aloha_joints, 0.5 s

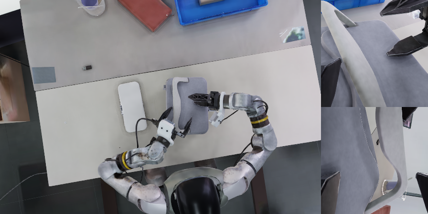R joints -43 -60 22 14 5 -57 53, 305 -84 189, 28 87 -41, 28 33 90, 63. L joints -50 51 -32 -47 -109 30 52, 261 -23 213, 66 -68 -31, -63 -73 28, 76. Camera 259 50 1327, 4 -1 -100, -22 -97 0
[-0.872, 0.888, -0.563, -0.825, -1.901, 0.526, 0.913, 0.93, -0.757, -1.049, 0.377, 0.248, 0.088, -1.003, 0.930, 0.77]

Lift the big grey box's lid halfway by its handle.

[-0.935, 0.892, -0.548, -0.808, -1.957, 0.538, 0.884, 0.93, -0.757, -1.050, 0.392, 0.259, 0.088, -1.007, 0.944, 0.80]
